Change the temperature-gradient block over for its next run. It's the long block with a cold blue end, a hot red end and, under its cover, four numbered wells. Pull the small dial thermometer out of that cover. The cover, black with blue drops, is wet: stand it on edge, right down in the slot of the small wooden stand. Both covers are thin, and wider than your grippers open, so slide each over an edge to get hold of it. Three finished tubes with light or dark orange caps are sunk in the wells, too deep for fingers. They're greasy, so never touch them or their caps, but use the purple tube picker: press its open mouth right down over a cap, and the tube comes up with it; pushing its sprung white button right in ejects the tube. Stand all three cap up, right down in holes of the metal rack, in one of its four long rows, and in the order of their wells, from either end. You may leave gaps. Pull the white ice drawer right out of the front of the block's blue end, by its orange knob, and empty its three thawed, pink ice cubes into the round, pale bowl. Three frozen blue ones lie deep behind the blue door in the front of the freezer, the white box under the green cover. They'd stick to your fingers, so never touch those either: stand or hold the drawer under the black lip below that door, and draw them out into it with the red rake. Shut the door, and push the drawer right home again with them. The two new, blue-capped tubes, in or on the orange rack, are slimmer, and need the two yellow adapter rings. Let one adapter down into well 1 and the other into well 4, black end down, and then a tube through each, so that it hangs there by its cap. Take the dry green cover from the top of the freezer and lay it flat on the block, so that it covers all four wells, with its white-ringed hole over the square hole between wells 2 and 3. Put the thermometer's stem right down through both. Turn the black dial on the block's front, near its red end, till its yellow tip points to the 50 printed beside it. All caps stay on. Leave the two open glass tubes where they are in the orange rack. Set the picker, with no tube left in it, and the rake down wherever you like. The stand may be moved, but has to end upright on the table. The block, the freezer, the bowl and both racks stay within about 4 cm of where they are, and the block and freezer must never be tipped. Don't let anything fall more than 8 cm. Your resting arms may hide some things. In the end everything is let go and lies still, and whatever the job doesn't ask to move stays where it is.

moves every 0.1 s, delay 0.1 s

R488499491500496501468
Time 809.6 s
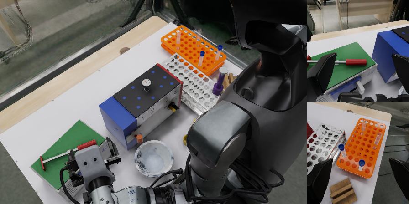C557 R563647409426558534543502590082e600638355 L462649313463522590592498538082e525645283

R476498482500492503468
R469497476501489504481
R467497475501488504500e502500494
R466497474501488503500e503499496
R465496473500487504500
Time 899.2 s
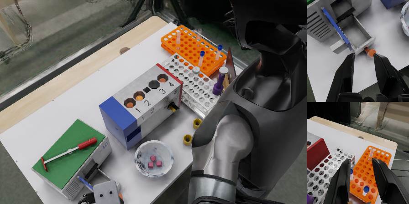C557 R555633409411538525528502596030e621612361 L474673288477570568595502530027e515607251

L509509493499489499500
L508509492499491499500
L507509491499492499500
L507509492499492499500
L507508493499492499500
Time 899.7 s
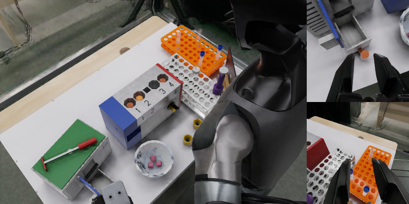C557 R555633409411538525528502596030e621612361 L478675289469567568591499542027e520609250

L505506493498494500500
L503505491497496500500
L502505490496498500500
L502505489496498499500
L502505489496498500500
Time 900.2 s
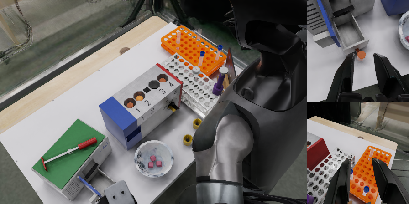C557 R555633409411538525528502596030e621612361 L479675290466565568588498547027e522610250

L501505489496498500500
L501504489496498500500
L501504489495498500500
L501504489495498500500
L501505489495499500500
L501505489495499499500
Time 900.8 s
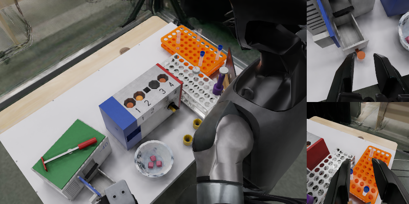C557 R555633409411538525528502596030e621612361 L479675291465565568588498547027e522610250

L501505488495499499500
L501505488495498500500e504499499
L501505488496498500500e505500499
L500504489496499500500
L500504490495500500500
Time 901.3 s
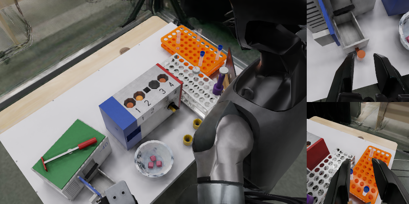C557 R555633409411538525528502596030e621612361 L479676290465565567588497548027e523610250

L500504488495499500500
L500504488495499500500
L500504489495499501500
L500504489495499500500
L500504488495498500500
L501504489495498500500
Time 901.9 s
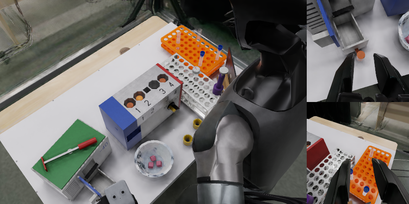C557 R555633409411538525528502596030e621612361 L479676290466565567588497547027e523610250

L501504489496498501500
L501505488496499500500
L500504488495499500500
L500505488495499500500
L501504488495499500500
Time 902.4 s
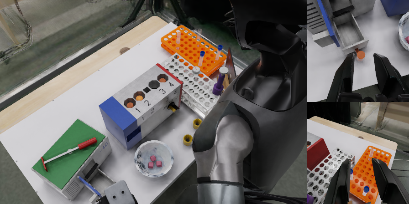C557 R555633409411538525528502596030e621612361 L479676290466565568588497548027e523610250

L501504488495498500500
L500504488495498500500
L500504489496499500500
L500505488495499500500
L500505488495499501500
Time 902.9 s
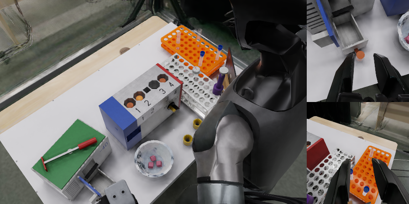C557 R555633409411538525528502596030e621612361 L479676291466566567588497547027e523610250

L500504488495498501500
L500504488496498501500
L500504489496499500500
L501504489496499500500
L501504489495499500500
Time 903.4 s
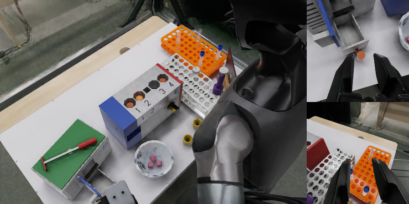C557 R555633409411538525528502596030e621612361 L479675290465565568588497548027e523610250

L500505488495499500500
L500505488495499500500
L500505488495498500500
L501504488495498500500
L501504489495499500500
L501504489495499500500
L500505488495499500500
L500504488495498500500
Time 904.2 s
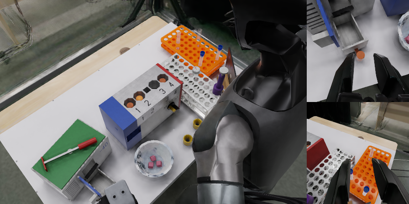C557 R555633409411538525528502596030e621612361 L479675291466565568588497547027e523610250

L500504488495498500500
L500504488495499500500
L500504489496499501500
L500504488495499501500
L500504488495498500500
L501505488495499500500
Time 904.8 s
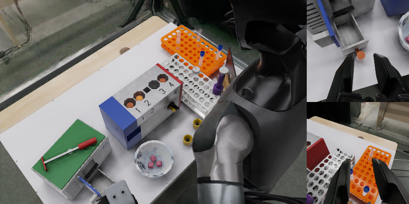C557 R555633409411538525528502596030e621612361 L479675290466565568588497548027e523610250

L501505489495499500500
L500504488496499500500
L500504488496498500500
L499510488495498501500
L499515489494498501500
L500518488494498501500
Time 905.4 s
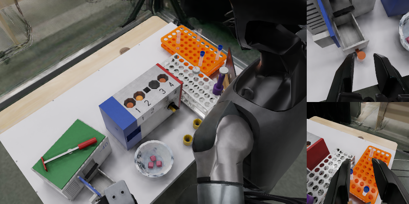C557 R555633409411538525528502596030e621612361 L478676291465565568588497548027e523611250

L502515487494498500500
L502513486494498500500
L502513487494499500500
L501514488494498500500
L501514488494498500500
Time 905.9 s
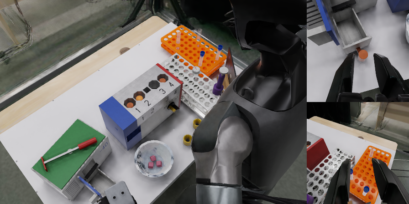C557 R555633409411538525528502596030e621612361 L478680291464566566587498548027e522615251

L501514487494498500500
L502512486494499500500
L503509486494499500500
L503506488495499500500
L503505489495499500500
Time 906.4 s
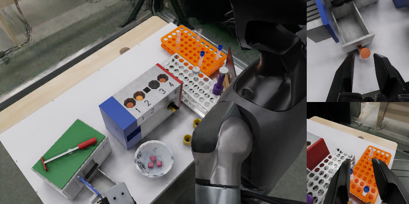C557 R555633409411538525528502596030e621612361 L478683291464566565587499549027e522617252

L503505488495499500500
L503505489495499499500
L503505488495499499500
L503506488495499499500
L502505488495499500500
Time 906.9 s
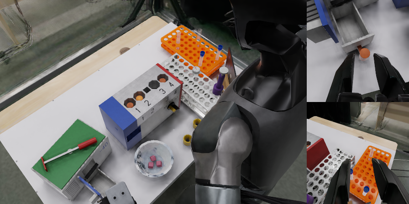C557 R555633409411538525528502596030e621612361 L478683291464566565587500549027e522617252

L502505488495499500500
L502505488495499500500
L502505488495499500500
L502505488495499500500
L503505488496499500500
L503505488496499500500
L502504490496499500500
L502504491496499499500
L502504491496500499500
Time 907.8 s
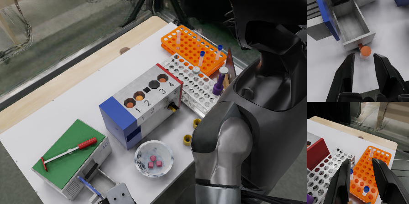C557 R555633409411538525528502596030e621612361 L478683290463567564587500550027e522617252

L502504492497500499500
L502503492
L502503492
L502503493
L502503493
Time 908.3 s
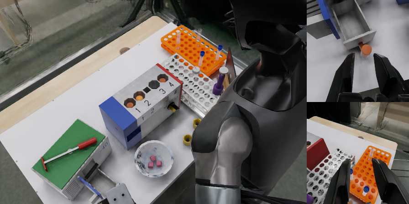C557 R555633409411538525528502596030e621612361 L478683289464568564587500549027e522617252

L502503493
L501503493
L501503493
L500505497
L500507500
L499508502499500500500
L500509500
L500508500
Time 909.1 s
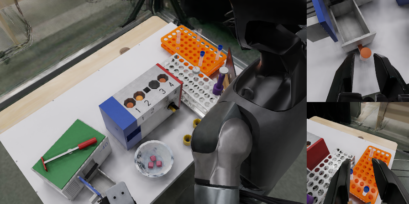C557 R555633409411538525528502596030e621612361 L477685291464567564587500549027e522618253

L500508501499500500500
L500508500
L501506497
L501503496
L501502496
